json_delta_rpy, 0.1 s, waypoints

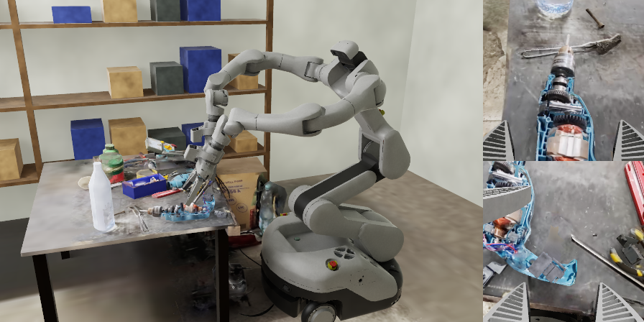R 584 -103 136, 11 0 -99, 2 -100 0, 78. L 714 10 104, 48 -15 -86, -16 -98 9, 119. Camera 1069 1620 848, -32 -88 -34, -94 34 0

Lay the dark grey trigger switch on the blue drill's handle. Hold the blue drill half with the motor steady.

{"done": true}
